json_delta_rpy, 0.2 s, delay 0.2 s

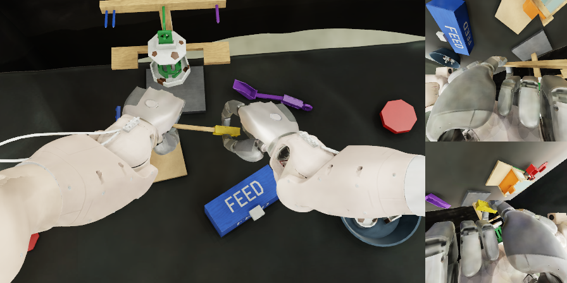R 500 -53 128, 20 52 -83, -97 21 -10, 10, tips -40 -88 195, -40 -105 194, -22 -78 97, -3 -80 91, 16 -86 80. L 508 39 163, 12 -13 -98, 98 -13 14, 4, tips -38 89 190, -38 102 190, -25 79 98, -3 80 93, 15 86 83. Camera 169 10 1055, 32 -4 -95, -12 -99 0

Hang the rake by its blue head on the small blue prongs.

{"right": {"grip": 0.35, "thumb": {"thumb_x": -5.7, "thumb_y": 9.5, "thumb_z": 4.2}, "index": {"index_x": -3.4, "index_y": -9.7, "index_z": 3.8}}, "left": {"position": {"x": -0.2, "y": -0.6, "z": 0.3}, "grip": 0.00}}
